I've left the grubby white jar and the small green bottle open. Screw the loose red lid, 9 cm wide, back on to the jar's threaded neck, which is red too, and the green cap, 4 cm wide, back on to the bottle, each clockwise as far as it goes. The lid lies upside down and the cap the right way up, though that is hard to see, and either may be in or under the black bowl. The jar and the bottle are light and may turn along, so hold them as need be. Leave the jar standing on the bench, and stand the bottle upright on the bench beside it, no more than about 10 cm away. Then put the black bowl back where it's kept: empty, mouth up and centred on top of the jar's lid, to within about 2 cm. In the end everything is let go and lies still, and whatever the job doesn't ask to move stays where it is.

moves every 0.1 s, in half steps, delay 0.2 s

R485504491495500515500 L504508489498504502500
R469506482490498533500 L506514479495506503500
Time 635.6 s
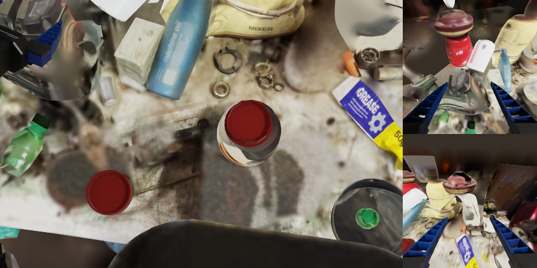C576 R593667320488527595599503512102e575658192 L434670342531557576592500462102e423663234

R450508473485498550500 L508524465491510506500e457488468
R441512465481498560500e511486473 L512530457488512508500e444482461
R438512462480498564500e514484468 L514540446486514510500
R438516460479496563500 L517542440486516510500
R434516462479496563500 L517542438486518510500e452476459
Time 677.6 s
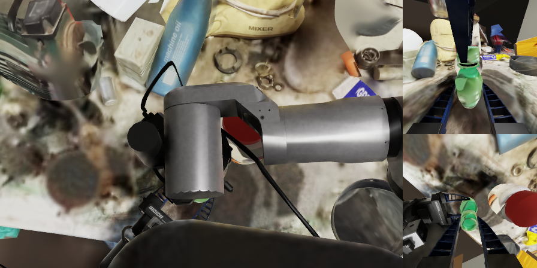C576 R501704279500600500577500564040e564620276 L503722281566504575575499434057e422664228

R500500500500544500490
R500498500500542500490
R500498500500542500490
R500500500500542500490
R500504500500542500490
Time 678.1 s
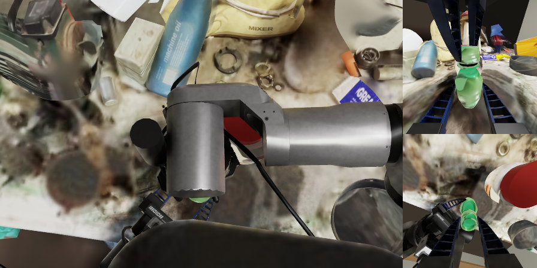C576 R501704279500600501597500524040e565623275 L503721281566503575575499434057e422664228

R500506500500544500490
R500506500500544500490
R500506500500542502490
R500508500500542502490
R500506498500544500490
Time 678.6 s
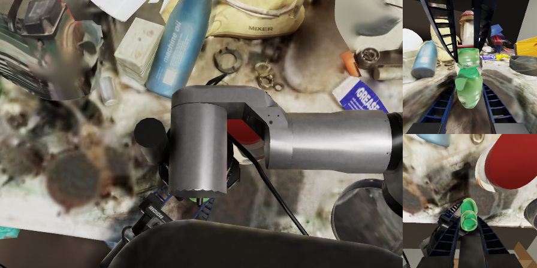C576 R501705279500600501599500483040e566626273 L503721281566503575575499434057e422664228

R500504500500544500490
R500502500498542500490
R500500500498542500490e502498500
R500500500500544500490e502498500
R500502500500542500490
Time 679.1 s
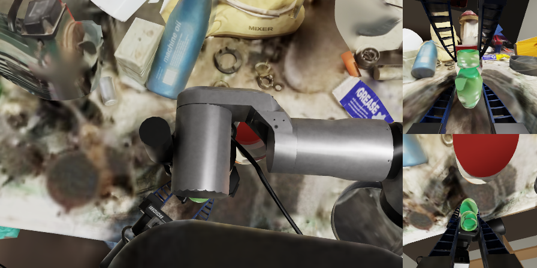C576 R501706279500600500583500444040e566629271 L503722281566504575575499434057e422664228

R500502500500542500490
R500500500500544500490
R500500500500542500490
R498502500500542500490e502498500
R498504500500544500490e502496502
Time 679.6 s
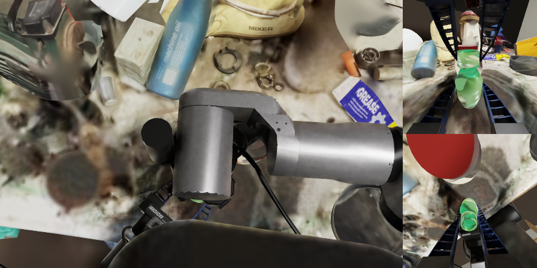C576 R502706279500600500558500418040e567630270 L503722281566504575575499434057e422664228

R500502500500542500490
R500504500500542500490
R500504500500542500490
R500502500500542500490
R500500500500544500490e504496503
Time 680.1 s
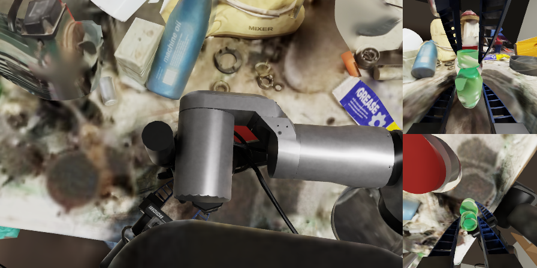C576 R501706279501600500520500402040e567631269 L503722281566504575575499434057e422664228

R500498500500544500490e503490505
R500500500500542500490
R500500500500500500490
R500500500500500500490
R500500500500512500490
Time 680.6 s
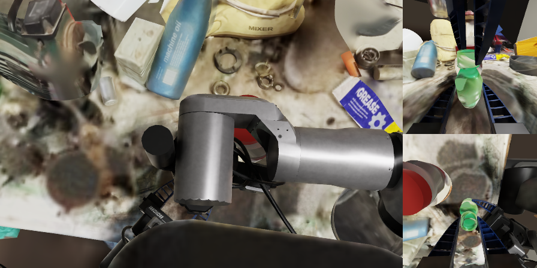C576 R501706279501600500492500400039e567632269 L503721281566503575575499434057e422664228

hold
hold
hold
R500500500500500500527 L500500500500500500526
R500500500500500500527 L500500500500500500526
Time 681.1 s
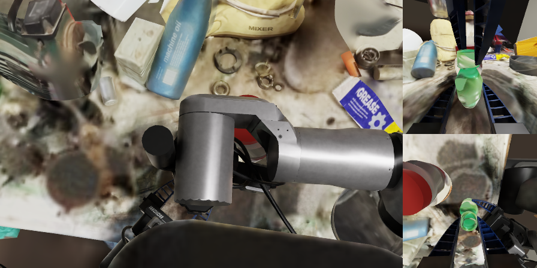C576 R501706279501600500487500401039e567632269 L503722281566504575575499434057e422664228

R500500500500500500519 L500500500500500500517
hold
hold
hold
hold
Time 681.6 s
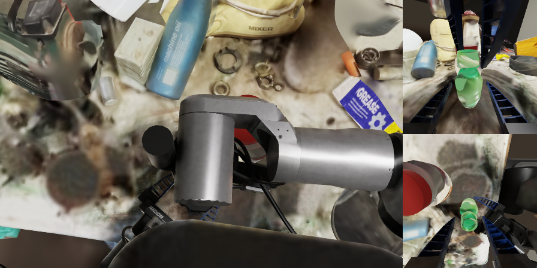C576 R502706279501600500487500401065e569631269 L503722281566504575575499434081e421663228

R500468500 L492496490
R502434500 L483492481
R550440503498490502500 L470488466
R601462504494480501500e598440499 L463484459
R631488503492478497500e619436483 L454476461
R637498504494476497500 L447468468
R639510496492478499500 L444458486
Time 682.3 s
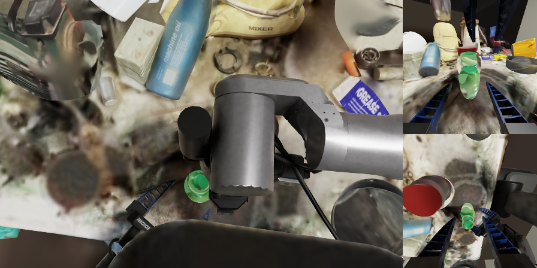C576 R518695279501600496500496400065e582623267 L495718273566503575575499434081e414660226

R636516498492478499500 L445454500
R635526496490478498472 L450456507
R633534495490480498472 L454460510
R633542497490482498483 L464468508e463466493
R633544495490480498500 L471476505e471474491
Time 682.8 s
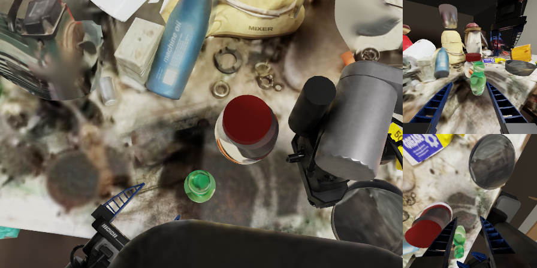C576 R555701278504599488527488404039e605613254 L482706273566503575575499434081e400651225

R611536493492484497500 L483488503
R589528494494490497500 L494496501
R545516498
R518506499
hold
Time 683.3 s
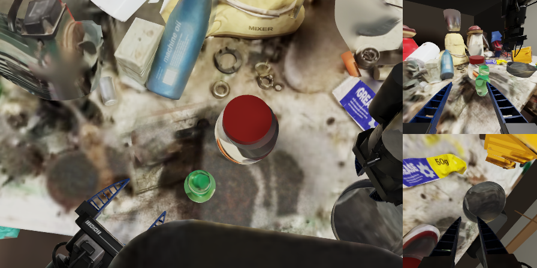C576 R577708278507598484537483409038e612611246 L479703273566503575575499434081e396647224

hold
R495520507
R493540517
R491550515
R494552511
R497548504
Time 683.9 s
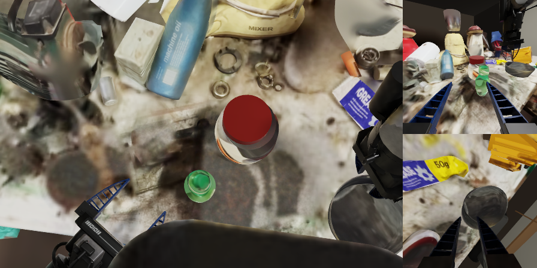C576 R575714280507599484537483409038e610614247 L479703273566504575575499434081e396647224

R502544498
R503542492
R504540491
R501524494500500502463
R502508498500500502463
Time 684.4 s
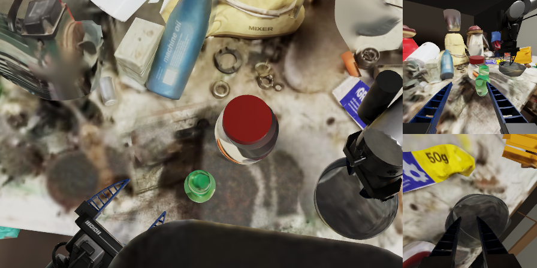C576 R575725280507599484537483409038e607620248 L479703273566504575575499434081e396647224

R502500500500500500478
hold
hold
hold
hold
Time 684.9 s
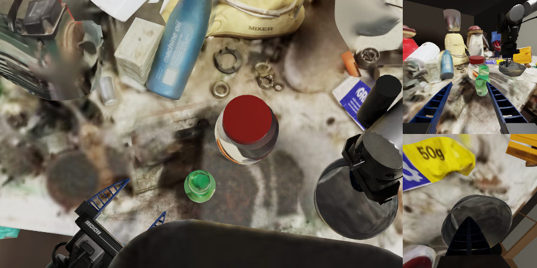C576 R576726280506598484537483409005e607619249 L479703273566504575575499434081e396647224

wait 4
R497478504500500500536
R497456508500500500536
R491438527500506500526
R487428540500510500507
R481458560502518500500
R480492567502524500500
R484522542500518500500
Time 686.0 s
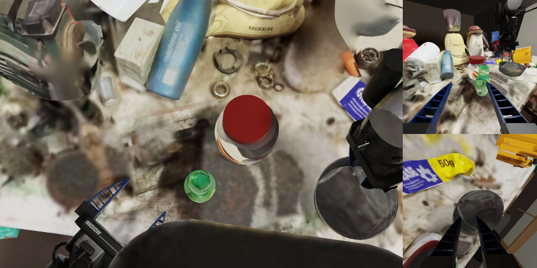C576 R573713288505599484530483406035e606617251 L479703273566504575575499434081e396647224

R490534521500510500500
R498542502
R501544492
R502542488
R502540490
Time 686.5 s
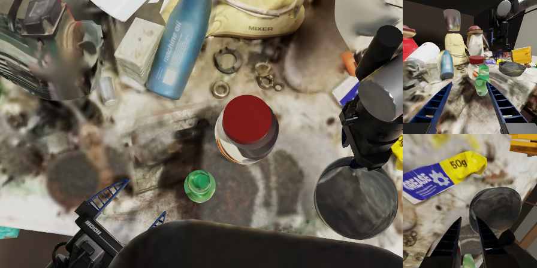C576 R571721293504599483521483404035e601621256 L479703273566504575575499434081e396647224

R501524494498500500465
R501510496498500500465
R498502498500500500479
hold
hold
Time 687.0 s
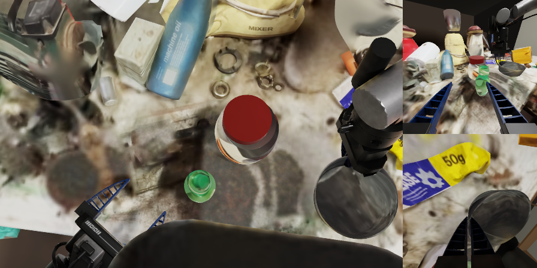C576 R572726292504598483521482404006e600623255 L479703273566504575575499434081e396647224

hold
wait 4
R498478502500504500496
R495454503500508500496
R492420509500510500496
R492400511500514500496
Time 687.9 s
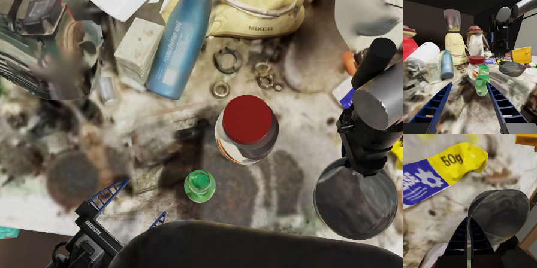C576 R571720291503598482517482403005e602620255 L479703273566504575575499434081e396647224

R489392514502516500496
R489390514502516500496
R475402526502522500496
R461412536502528498496
R445442545502530500496
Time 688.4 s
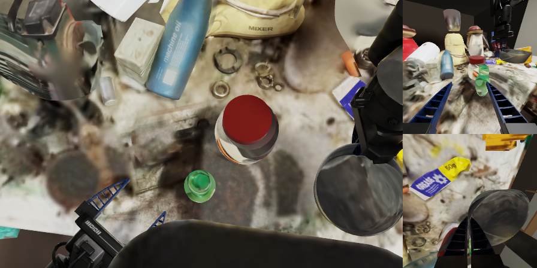C576 R567695295500598482498482402005e603611258 L479703273566504575575499434081e396647224

R438466552502532500496
R434480549500534500496
R434482551500534500496
R434484551500534502496
R434482551500534502496
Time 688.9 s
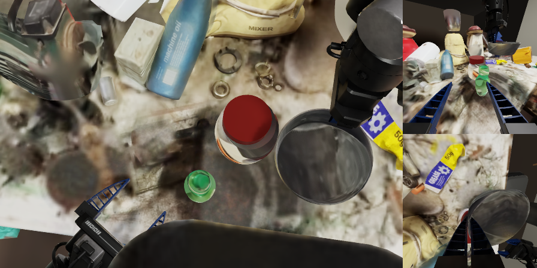C576 R553689306495598483470482406005e595609265 L479703273566504575575499434081e396647224

R432490551500532500496
R427496554500528500496
R441512544500516500496
R455524535
R479516517
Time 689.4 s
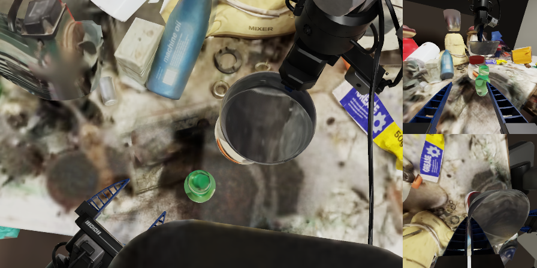C576 R535689320490598485447482417005e580610274 L479703273566504575575499434081e396647224

R491502504
hold
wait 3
R502504502
R504510503496500501496
R504516501
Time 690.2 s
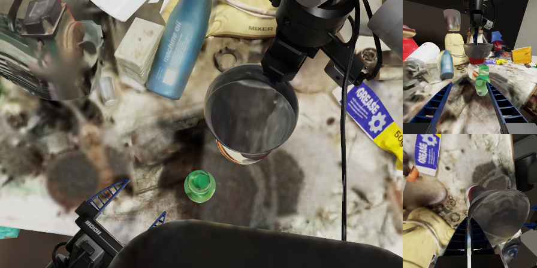C576 R533690321490598485447482417005e575611276 L479703273566504575575499434081e396647224

R502516498497500504496
R498514498
R498512498
R496506499
hold
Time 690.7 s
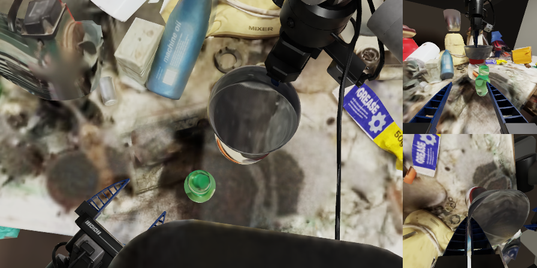C576 R534694322489598483447480417005e573613276 L479703273566504575575499434081e396647224

hold
hold
R498500500500500500528
R500500500500500500528
R500500500500500500520
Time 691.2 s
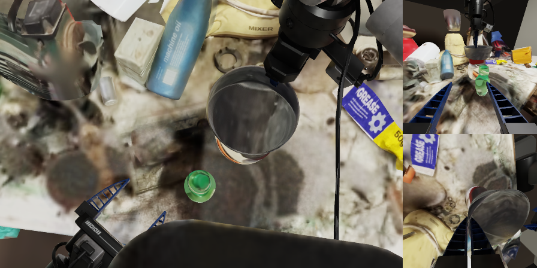C576 R534694322489598483447480417012e573613276 L479703273566504575575499434081e396647224

hold
hold
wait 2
R503478505
R505454507
R521426508
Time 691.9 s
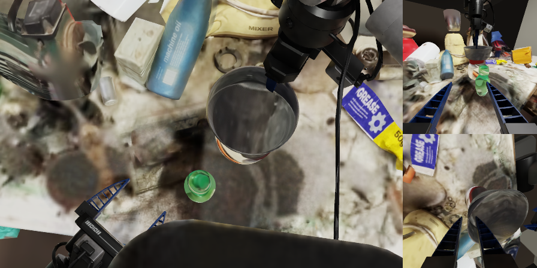C576 R534693322489598483447479417031e575611276 L479703273566504575575499434081e396647224

R538414503
R565428487
R582448472
R576468471
R559476476e549470474
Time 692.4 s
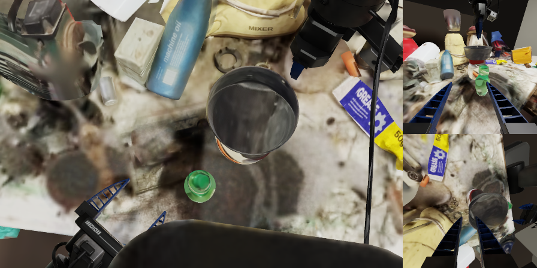C576 R548675319489598483447480418031e584604274 L479703273566504575575499434081e396647224

R529488485e524476488
R514496499
hold
hold
hold
